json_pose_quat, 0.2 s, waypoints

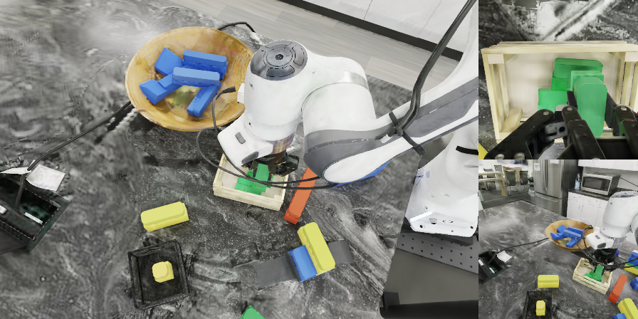R 419 139 69, -1 0 -100, -100 -5 1, 31. Camera 385 428 697, 13 -43 -89, -95 -31 1
{"arm": {"position": [0.419, 0.139, 0.069], "rotation": [0.004, 0.725, -0.689, -0.003], "gripper": 0.031}}

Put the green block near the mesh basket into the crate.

{"arm": {"position": [0.418, 0.141, 0.057], "rotation": [0.003, 0.726, -0.687, -0.001], "gripper": 0.004}}
